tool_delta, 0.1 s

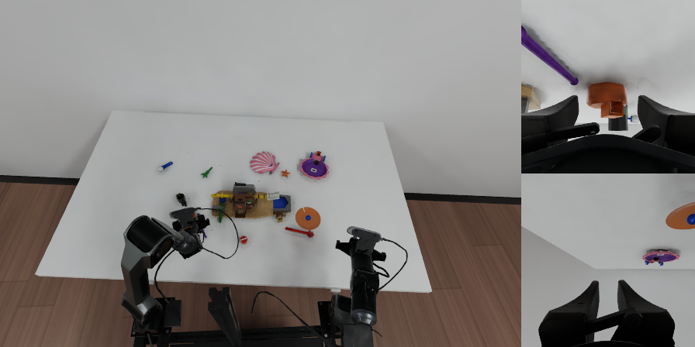R 342 878 359, 27 58 77, -95 6 29, 19. L -250 1022 492, -23 64 74, -96 -1 -29, 63. Camera 1053, 2 82 57, 100 -3 0

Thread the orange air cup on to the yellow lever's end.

R500500500500500500499 L500500504502500501501
